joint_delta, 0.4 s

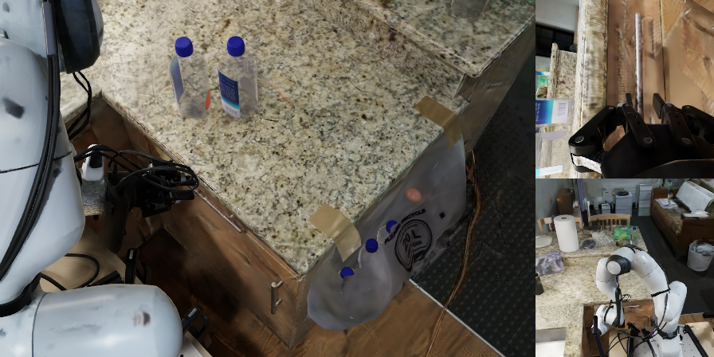R joints 53 45 14 -133 -86 101 78, 330 240 -88, 81 -47 -36, -41 0 -91, 37. Camera 63 -240 854, 36 35 -86, 70 -72 0

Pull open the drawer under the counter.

R499493500494500501499463
